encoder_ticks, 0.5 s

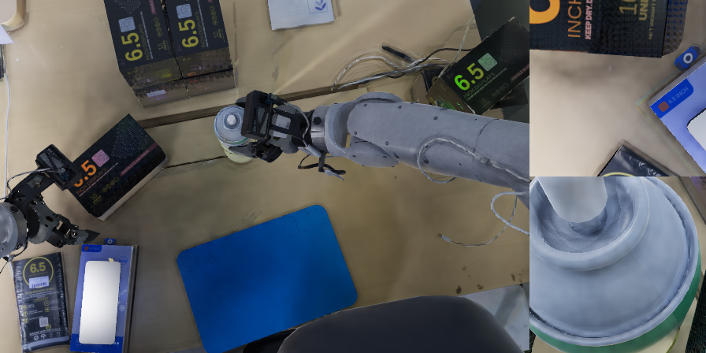R joints 14 -76 -52 -76 6 -16 -22, 499 69 169, 26 86 -43, 96 -29 0, 70. L joints 17 -12 0 -93 22 -32 -33, 409 374 121, 27 -35 -90, -77 -64 2, 118. Camera 204 64 1148, 21 -3 -98, -14 -99 0
2209,1185,1453,1182,2115,1867,1796,70,2240,1910,2050,990,2297,1688,1670,118

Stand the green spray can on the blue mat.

2210,1185,1452,1182,2115,1866,1796,50,2288,1885,1968,1092,2359,1567,1775,119
